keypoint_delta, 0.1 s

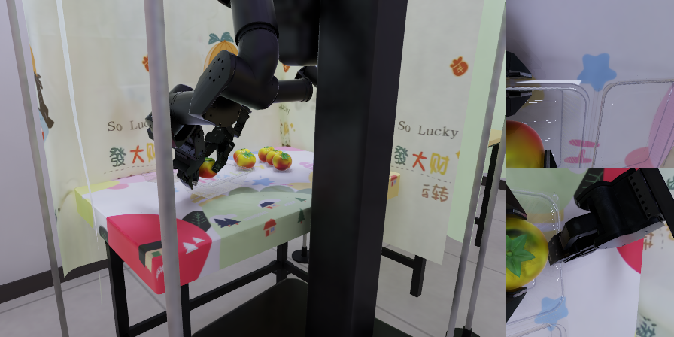R -144 323 1120, -41 78 -48, -75 1 67, 69. L -186 356 1071, -4 86 51, 56 -40 73, 12. Camera 404, 0 28 96, 100 0 0

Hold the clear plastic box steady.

R497504505513509511514507492 L500500500496503495504497505
